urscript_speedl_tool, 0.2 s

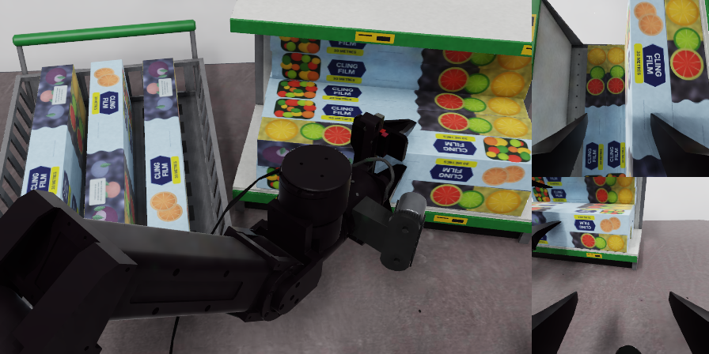R 307 506 314, -4 26 96, 100 1 4, 92. L 152 461 515, 65 4 76, -1 100 -4, 63. Camera 617, 0 70 71, 100 0 0

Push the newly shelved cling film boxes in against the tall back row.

speedl(in_tool([0.000, 0.000, 0.000, 0.00, 0.00, 0.00]), a=5) # right
rq_move(0) # right
speedl(in_tool([-0.006, 0.001, 0.001, 0.00, 0.01, 0.00]), a=5) # left
rq_move(76) # left
